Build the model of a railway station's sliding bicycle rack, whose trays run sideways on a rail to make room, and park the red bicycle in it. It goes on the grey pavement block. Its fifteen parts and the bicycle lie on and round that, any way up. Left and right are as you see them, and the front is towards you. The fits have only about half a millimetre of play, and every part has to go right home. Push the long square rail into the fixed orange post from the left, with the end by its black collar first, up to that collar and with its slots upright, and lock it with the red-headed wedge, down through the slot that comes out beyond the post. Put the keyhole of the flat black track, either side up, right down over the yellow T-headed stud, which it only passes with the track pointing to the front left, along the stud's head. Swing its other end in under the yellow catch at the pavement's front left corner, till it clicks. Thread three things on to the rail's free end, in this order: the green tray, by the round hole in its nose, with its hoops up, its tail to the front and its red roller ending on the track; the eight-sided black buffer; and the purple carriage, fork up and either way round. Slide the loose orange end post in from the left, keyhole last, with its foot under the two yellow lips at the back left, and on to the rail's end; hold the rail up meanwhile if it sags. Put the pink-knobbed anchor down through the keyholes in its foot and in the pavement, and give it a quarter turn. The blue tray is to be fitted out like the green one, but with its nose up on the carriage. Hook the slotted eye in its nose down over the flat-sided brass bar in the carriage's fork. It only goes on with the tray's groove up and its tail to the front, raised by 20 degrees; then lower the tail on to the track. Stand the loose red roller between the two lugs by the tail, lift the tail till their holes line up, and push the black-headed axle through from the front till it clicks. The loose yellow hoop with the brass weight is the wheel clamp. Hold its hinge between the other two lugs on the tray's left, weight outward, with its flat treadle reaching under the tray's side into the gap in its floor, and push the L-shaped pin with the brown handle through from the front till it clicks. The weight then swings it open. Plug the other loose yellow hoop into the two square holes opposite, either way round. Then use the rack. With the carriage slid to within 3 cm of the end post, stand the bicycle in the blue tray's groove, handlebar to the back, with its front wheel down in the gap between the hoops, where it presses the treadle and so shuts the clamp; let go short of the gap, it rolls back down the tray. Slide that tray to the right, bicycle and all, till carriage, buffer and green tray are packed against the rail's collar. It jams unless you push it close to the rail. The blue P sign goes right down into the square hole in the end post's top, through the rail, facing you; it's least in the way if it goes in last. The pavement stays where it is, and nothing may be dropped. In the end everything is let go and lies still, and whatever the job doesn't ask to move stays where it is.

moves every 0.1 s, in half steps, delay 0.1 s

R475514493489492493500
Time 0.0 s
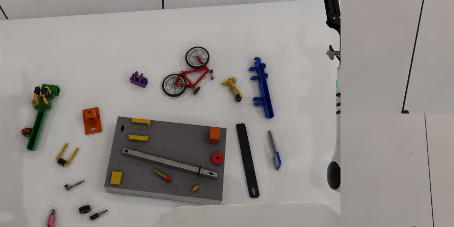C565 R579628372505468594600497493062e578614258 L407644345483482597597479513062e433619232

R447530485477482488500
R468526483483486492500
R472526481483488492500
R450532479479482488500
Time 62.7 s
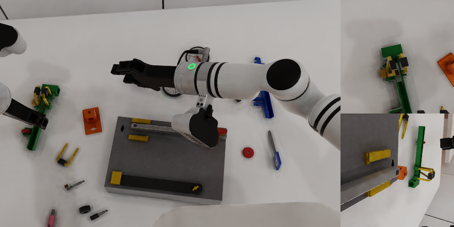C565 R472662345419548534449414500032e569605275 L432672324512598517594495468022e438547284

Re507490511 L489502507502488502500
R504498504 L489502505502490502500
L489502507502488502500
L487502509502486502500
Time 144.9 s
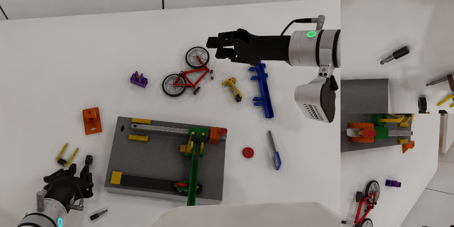C565 R517647350419548534449414500032e598596272 L454681303510571570401499514019e405590255

L507518513
L507512511
L505510511
L503510512
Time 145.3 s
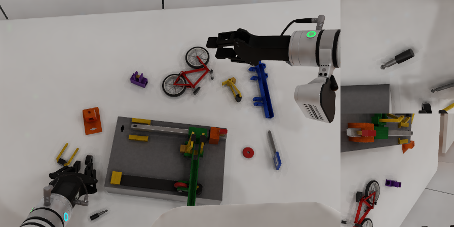C565 R517647350419548534449414500032e598596272 L454685306510571570401499514019e407592256

L503510512
L503508510
L505508507500500498495
L503506506500500498495
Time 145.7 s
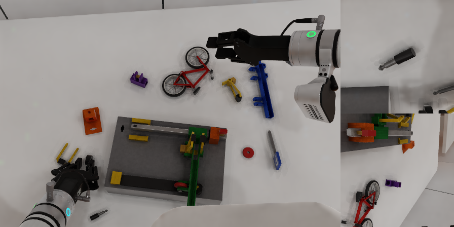C565 R517647350419548534449414500032e598596272 L454687308510571570401499514018e408592257

L504504504500500500482
L502500502500500500485
L504500500500500500491
L502500500500500500492
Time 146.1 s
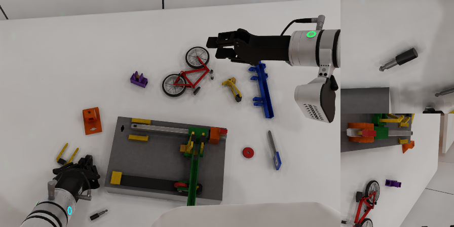C565 R517647350419548534449414500032e598596272 L455688309510570570401500514009e409592257

L502500500500500500492
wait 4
L504468502498500500492
L506434505494500499492
L512430519482498502492
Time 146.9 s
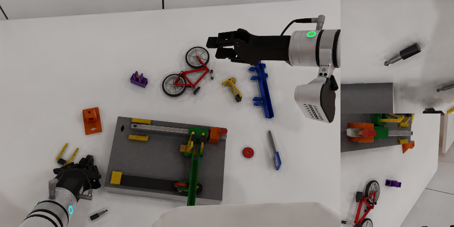C565 R517647350419548534449414500032e598596272 L456682308510572568401501514009e409587261

L517444526469498505492
L531452531468500503491
L529462533468500503491
L529470535467498505491
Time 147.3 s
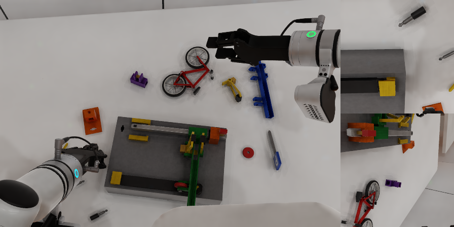C565 R517647350419548534449414500032e598596272 L461674311507588547401501513009e416567274

L528470539467498505491e589386549
L530472537468498503491
L524474541472496503491
L523482531484494500491
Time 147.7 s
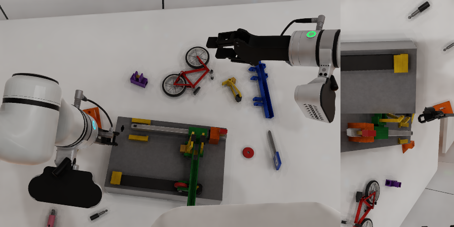C565 R517647350419548534449414500032e598596272 L465671316503596526401500514009e429551282

L524492523480492500492
L522498518469498505492
L519500514480492502492
L514512503486492501492
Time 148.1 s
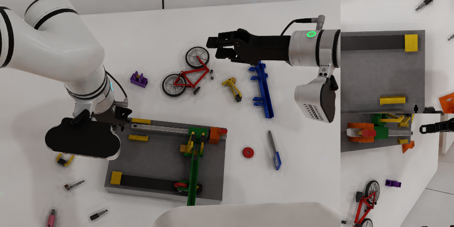C565 R517647350419548534449414500032e598596272 L471668322502599510401500511009e438553285

L510518501486498503492
L514518505488496501492
L510516501490498501492
L508514501492498501492
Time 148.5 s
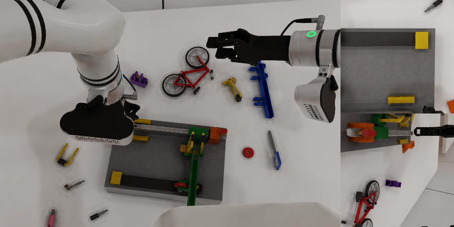C565 R517647350419548534449414500032e598596272 L472671322500600502401500511009e443559286

L504510500494498501491
L508506497
L510504497
L510502497
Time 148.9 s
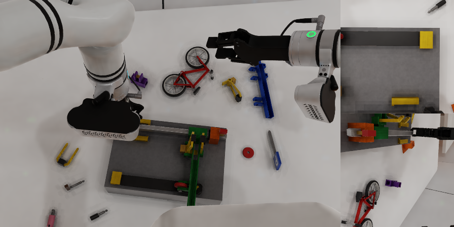C565 R517647350419548534449414500032e598596272 L474673322500600499401500511009e447563286

L506502501
L504500500
hold
hold
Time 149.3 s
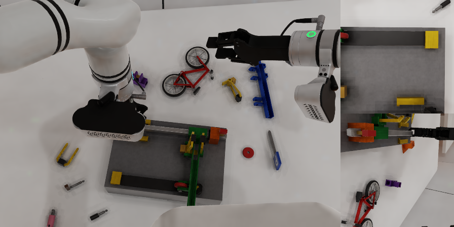C565 R517647350419548534449414500032e598596272 L475673322500600499401500510009e448564286

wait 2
L500500500
L500500502500502500491
L502502504
L502502504502502498491
hold
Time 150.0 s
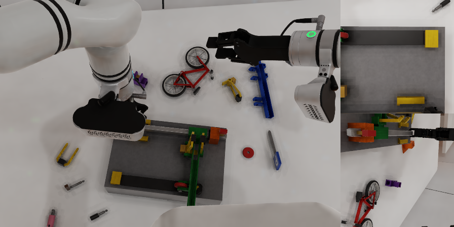C565 R517647350419548534449414500032e598596272 L476673322500600499401500511009e449564286

L498500502
L498500504
L500500502
hold
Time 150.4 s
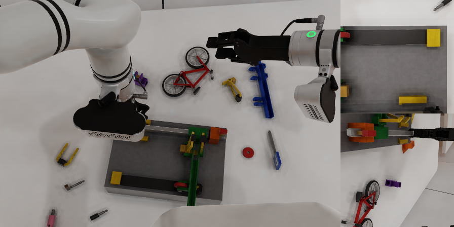C565 R517647350419548534449414500032e598596272 L476673323501600500401501512009e448564286

L504500500
L504500498
L506500499
L506500501
L506500501
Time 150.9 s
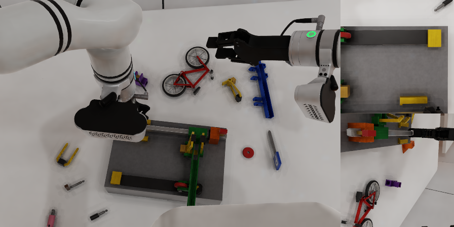C565 R517647350419548534449414500032e598596272 L477673323500600499401501511009e449564286

L506500501
L508500499
L506500499
hold
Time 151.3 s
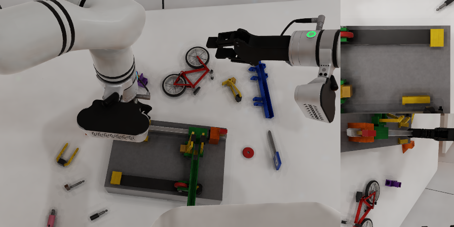C565 R517647350419548534449414500032e598596272 L478673323500600499401501511009e450564286

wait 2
L506500499
L512500499
L514500499
L514500499
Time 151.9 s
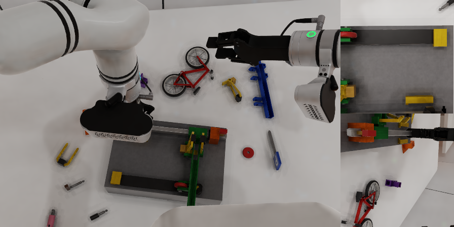C565 R517647350419548534449414500032e598596272 L479673322500600500401501512009e450564286

L514500499
L514500497
L512500497
L508500499
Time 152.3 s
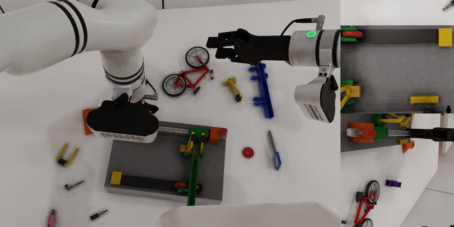C565 R517647350419548534449414500032e598596272 L481673322500600500401500512009e452564286

L506500501
L504500500
hold
hold
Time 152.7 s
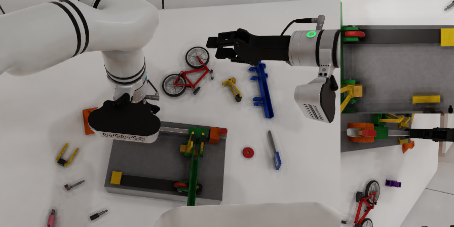C565 R517647350419548534449414500032e598596272 L481673322500600500401500512009e452564286

L502500500500500500514
L502500500500500500506
hold
hold
hold
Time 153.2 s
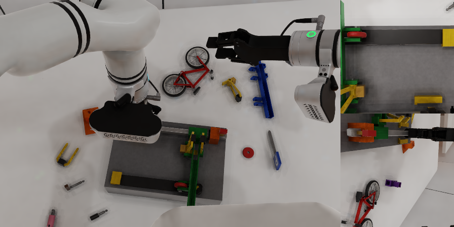C565 R517647350419548534449414500032e598596272 L482673322500600499401500512014e452563286

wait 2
L498470500
L496442502
L493448527511506495500
L491468547521512492500
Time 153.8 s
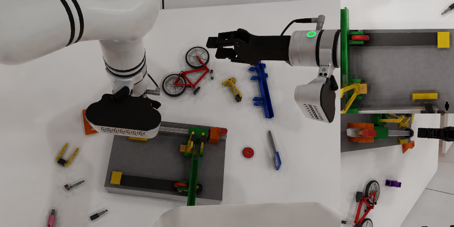C565 R517647350419548534449414500032e598596272 L482666324502600502401501514014e449559286

L486490557525514491511
L484502561527514491511
L484508561527516493507
L486508559529516493500
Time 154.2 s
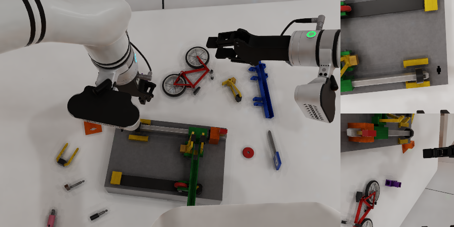C565 R517647350419548534449414500032e598596272 L480665336510597521404504526025e441556286

L486508555527514493500
L486508543521512494500
L488506535517508496500
L490506519510504499500
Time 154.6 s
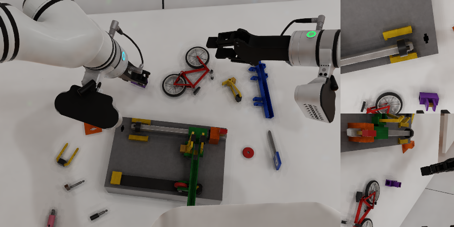C565 R517647350419548534449414500032e598596272 L479666346516593534406503535025e437558285

L492504515508504499500
L494504517508504499500
L490504517508504499500
L492504515508502499500e486514497
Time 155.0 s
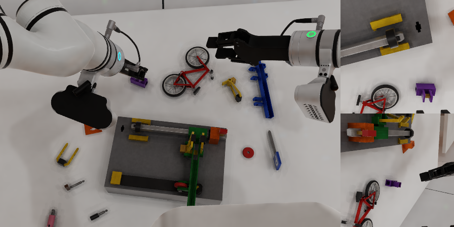C565 R517647350419548534449414500032e598596272 L479666350519589540408502539025e435559284

L493506513508502499500
L495506512506504499500
L497506510506504499500
L495504508
